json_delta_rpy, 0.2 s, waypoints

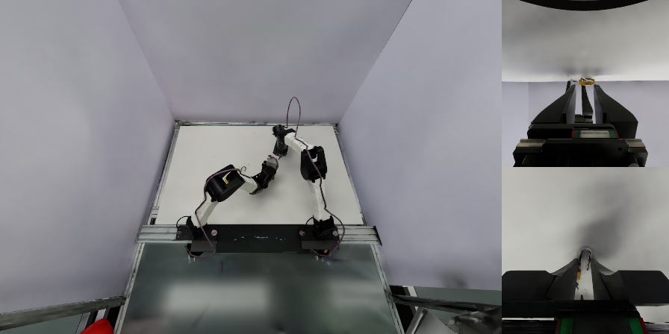R 483 -144 17, 33 -11 -94, -34 -94 -1, 25. L 377 -82 29, 88 -32 -34, 34 94 1, 26. Camera -198 40 992, 52 0 -86, 0 -100 1

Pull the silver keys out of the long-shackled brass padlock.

{"right": {"position": {"x": -11.8, "y": 1.5, "z": 4.0}, "rotation": {"roll": -0.4, "pitch": 0.9, "yaw": 0.3}, "grip": 0.00}, "left": {"position": {"x": 9.1, "y": -7.5, "z": 6.6}, "rotation": {"roll": -0.6, "pitch": -1.5, "yaw": 0.0}}}
